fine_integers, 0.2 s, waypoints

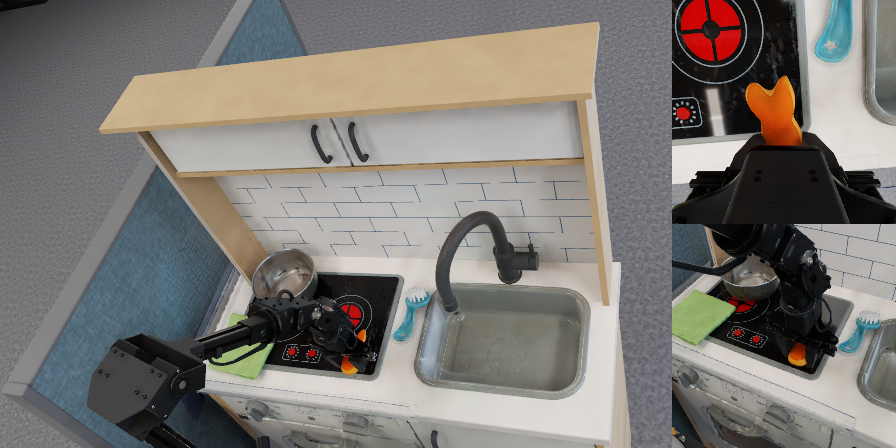R 239 -47 50, 11 0 -99, -1 -100 0, 25. Camera -161 -508 906, 53 48 -70, 34 -88 -34
23927,-4655,5045,31325,-199,1777,2515

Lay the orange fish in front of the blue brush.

23538,-6996,3512,31208,-1688,1694,2240
